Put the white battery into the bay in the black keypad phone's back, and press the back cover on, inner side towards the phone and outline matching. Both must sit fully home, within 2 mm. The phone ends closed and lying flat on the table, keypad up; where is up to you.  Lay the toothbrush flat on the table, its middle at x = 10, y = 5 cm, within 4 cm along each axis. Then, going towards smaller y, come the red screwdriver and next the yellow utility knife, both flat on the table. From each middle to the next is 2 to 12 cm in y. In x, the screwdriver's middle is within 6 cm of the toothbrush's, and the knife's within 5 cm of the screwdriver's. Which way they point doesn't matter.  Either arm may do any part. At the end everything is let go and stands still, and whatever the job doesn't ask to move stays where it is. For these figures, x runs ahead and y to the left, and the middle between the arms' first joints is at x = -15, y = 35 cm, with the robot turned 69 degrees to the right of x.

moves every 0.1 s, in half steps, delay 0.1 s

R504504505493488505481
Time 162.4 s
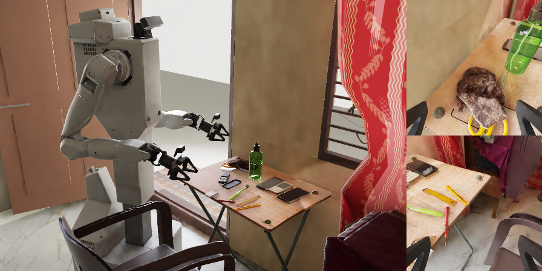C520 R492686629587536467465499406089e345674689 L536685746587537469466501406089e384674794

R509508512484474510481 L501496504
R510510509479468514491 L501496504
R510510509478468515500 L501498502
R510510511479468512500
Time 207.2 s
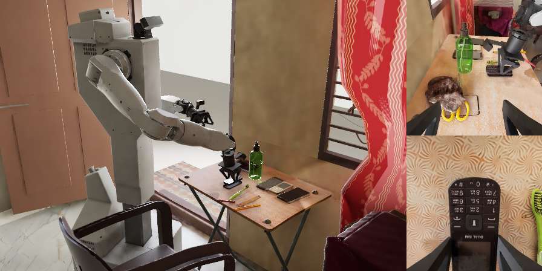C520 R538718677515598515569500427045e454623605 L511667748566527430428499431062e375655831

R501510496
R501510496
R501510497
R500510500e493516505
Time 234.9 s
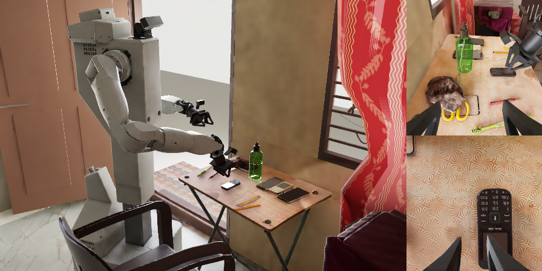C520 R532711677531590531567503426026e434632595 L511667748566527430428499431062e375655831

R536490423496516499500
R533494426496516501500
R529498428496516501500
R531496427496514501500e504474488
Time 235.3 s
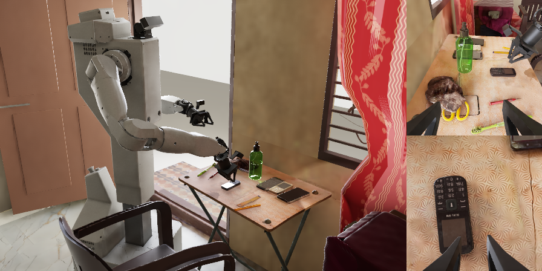C520 R538711664534590527559502420026e433628593 L511667748566527430428499431062e375655831

R531494427498514501500e508472487
R536488423496516501500
R537488425496516501500
R531494427496514501500
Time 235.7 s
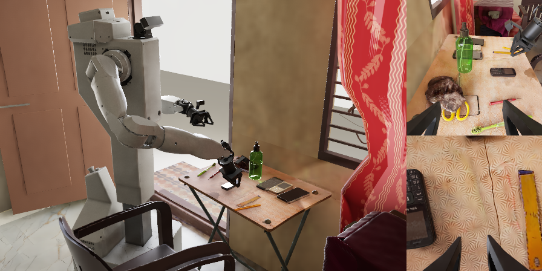C520 R543711651534591522551502414026e434625592 L511667748566527430428499431062e375655831

R529496428496514501500
R529494428498516501500
R532492429498516501500
R529492434498514501500e513478495
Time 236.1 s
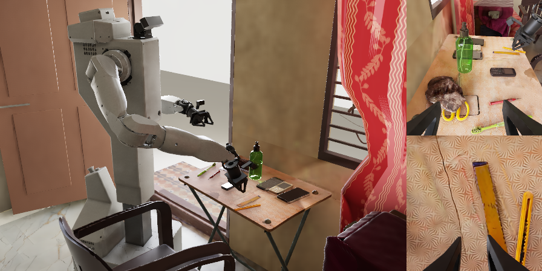C520 R548711638535592518543501410026e434624591 L511667748566527430428499431062e375655831

R520494455498510501500e513478495
R521492465497506499500
R522494467
R518498472498502501500
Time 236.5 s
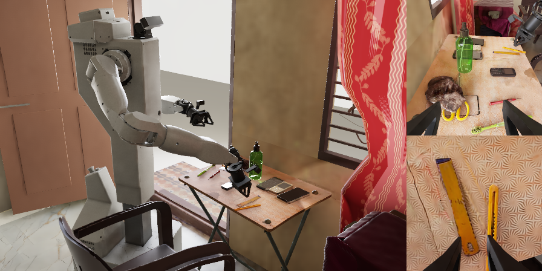C520 R551711628535593515537501407026e436621591 L511667748566527430428499431062e375655831

R516500473
R513498483499502498500
R510498492
R505502496
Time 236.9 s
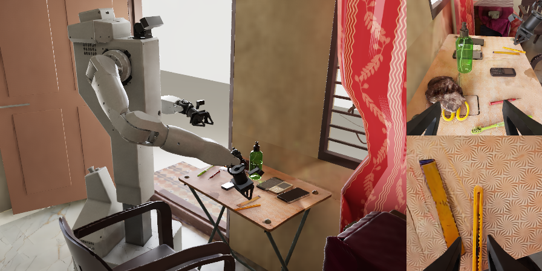C520 R553712624535593514535501406026e437621591 L511667748566527430428499431062e375655831

R504508499
R504512501
R503516503
R499514504
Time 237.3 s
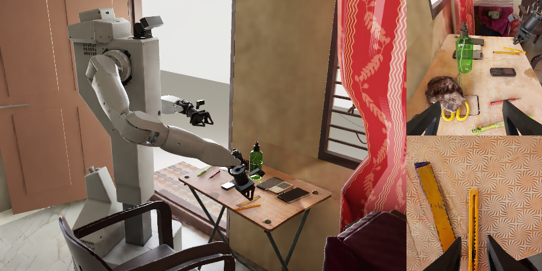C520 R554712623536592514535500406026e437621591 L511667748566527430428499431062e375655831

R499508503
hold
hold
hold
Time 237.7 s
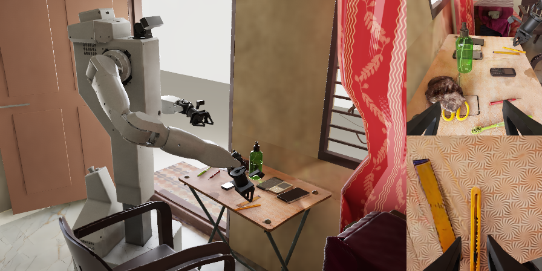C520 R554714624536592514535501406026e438622592 L511667748566527430428499431062e375655831

hold
R502512499
R501522497
R498524501
R495522504
R497518503499498503500
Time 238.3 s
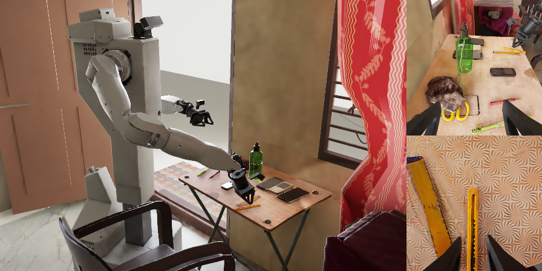C520 R554717623536592513535500406026e438623593 L511667748566527430428499431062e375655831

R498518501
R500512500
R503510501
R501512502
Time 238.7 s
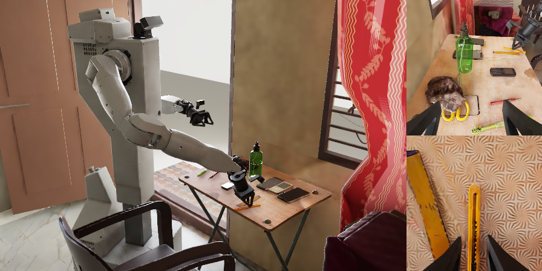C520 R554720623535593513536500407026e439624594 L511667748566527430428499431062e375655831

R498514501e496516506
R496512501e494516506
R494510502503500501481
R496504501500500500481
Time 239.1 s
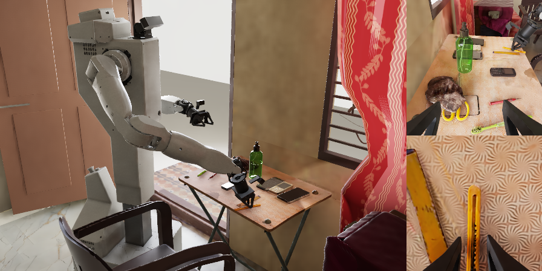C520 R554722624535593514536500407020e439626595 L511667748566527430428499431062e375655831

R499500498500500500492
hold
hold
hold
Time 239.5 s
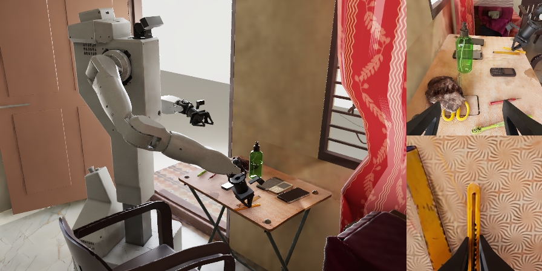C520 R554722624535593514536500407010e439626595 L511667748566527430428499431062e375655831

R499500498500502500504
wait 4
R499476504500498500500
R497450510500496500500
R493442517499492498500
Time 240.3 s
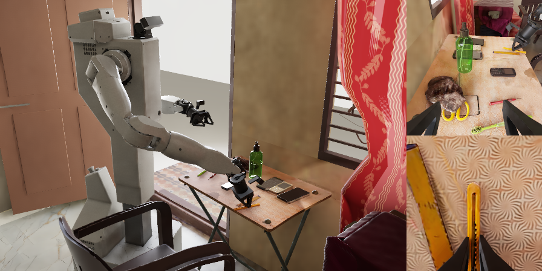C520 R553721625534593514537501407010e438626595 L511667748566527430428499431062e375655831

R497442522499490496500
R491462535499488498500
R482482551500484500500
R475492560500482500500
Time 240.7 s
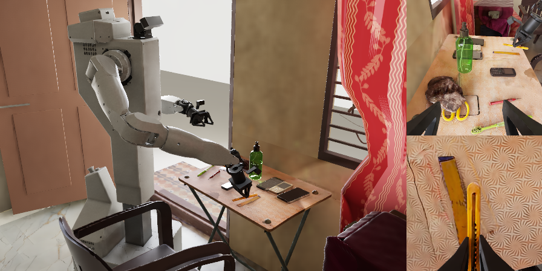C520 R551713631534593516543500410010e436623592 L511667748566527430428499431062e375655831

R471496566500482500500
R474496563500482500500
R476496562500482500500
R476494564499480498500
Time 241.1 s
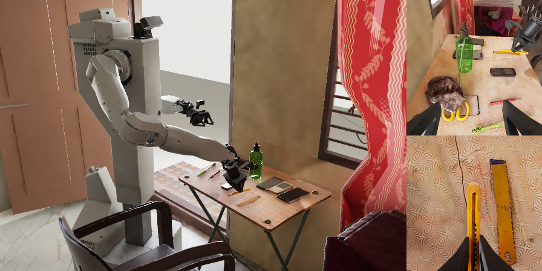C520 R545713643531593520554500416010e436622591 L511667748566527430428499431062e375655831

R476492568499480498500
R477492572502480499500e503512508
R477494572502480499500e504516511
R475498571502482499500
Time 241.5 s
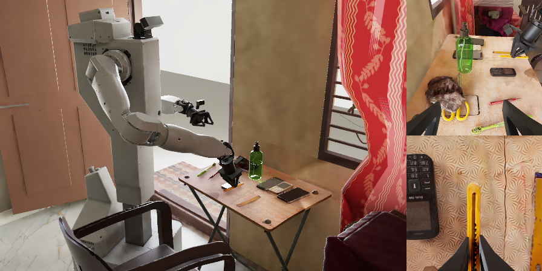C520 R540712655529593524565499424010e437623592 L511667748566527430428499431062e375655831

R466504572501480502500
R469502573501480502500
R475496571500482500500
R477494572501480497500e510518516
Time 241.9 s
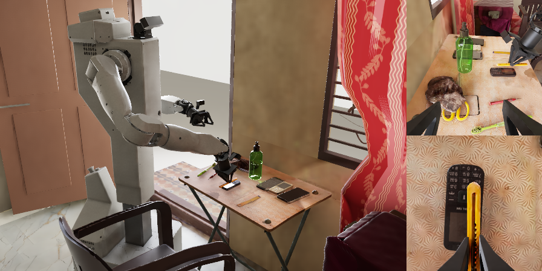C520 R534713669525593527574500432010e438625594 L511667748566527430428499431062e375655831

R477494570501480497500e509518518
R473502567500484500500
R471510561501484502500
R482506545501488502500
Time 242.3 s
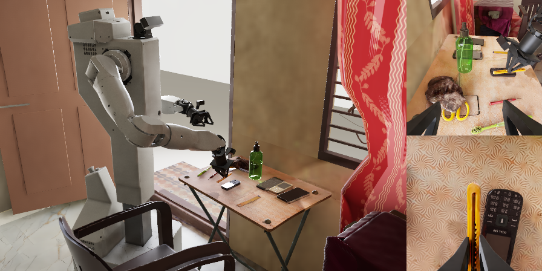C520 R530713681522593530581499442010e440627597 L511667748566527430428499431062e375655831

R491512529e501522515
R495520521e495526515
R489528521
R486526520501496502500
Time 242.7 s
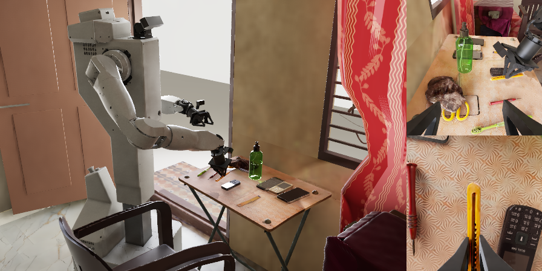C520 R528715687521593531584499445010e441630599 L511667748566527430428499431062e375655831

R495516515
R501506508
R501506504
R503512501e492516507
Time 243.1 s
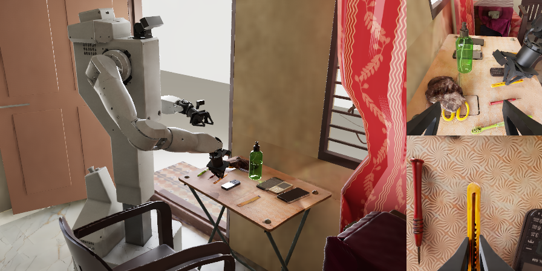C520 R526719689519593531584501446010e441632601 L511667748566527430428499431062e375655831

R501514502e492518507
R496514506
R498512505
R501506504500500500522
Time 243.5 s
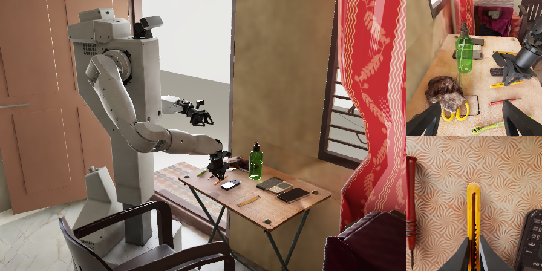C520 R526721688520593531584500446010e440634602 L511667748566527430428499431062e375655831

R501502504502500499522
R499500504502500499514
hold
hold
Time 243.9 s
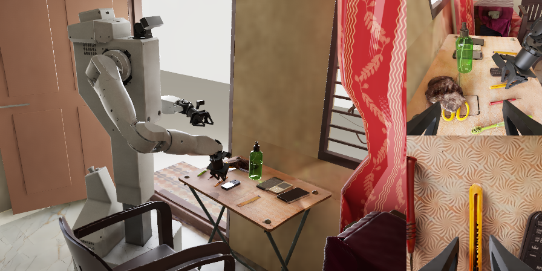C520 R526722689520593531584500446031e440635602 L511667748566527430428499431062e375655831

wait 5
R499474498
R497448497
R491434488
R496432476
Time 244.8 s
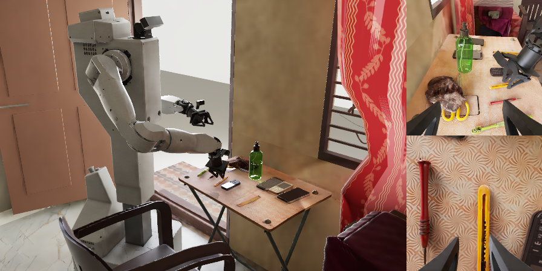C520 R525717690519593532584501447031e439633600 L511667748566527430428499431062e375655831

R485440465
R476446462
R471446462
R474446458
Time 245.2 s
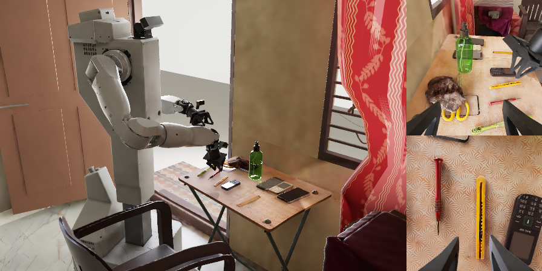C520 R521705685520593532584500446031e436628594 L511667748566527430428499431062e375655831

R486464473
R497486486
hold
hold
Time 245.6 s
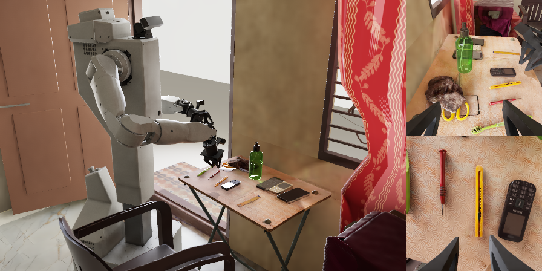C520 R519699680521593531584500446031e432624590 L511667748566527430428499431062e375655831

hold
hold
hold
hold
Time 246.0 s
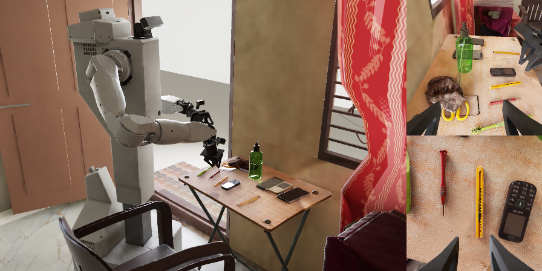C520 R519699681521593532584500446031e432624590 L511667748566527430428499431062e375655831

hold
hold
hold
hold
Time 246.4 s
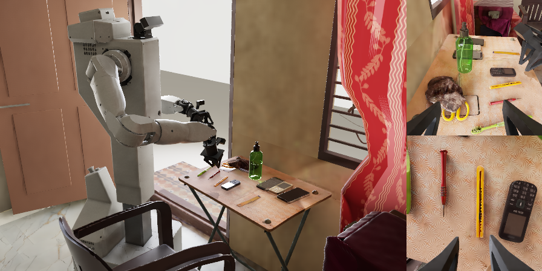C520 R519699681520593532584500446031e432624590 L511667748566527430428499431062e375655831

hold
hold
hold
hold
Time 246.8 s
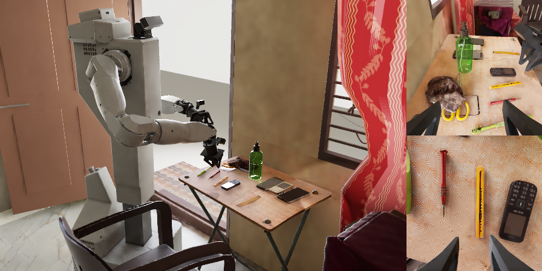C520 R519699681520593532584500446031e432624590 L511667748566527430428499431062e375655831

done
